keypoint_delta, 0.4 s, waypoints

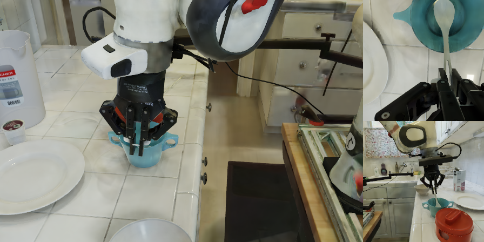R -81 377 492, -12 99 2, 99 13 -7, 12. Camera 465, 0 55 84, 100 0 0

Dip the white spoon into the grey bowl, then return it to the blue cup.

R542413474467488470443492471
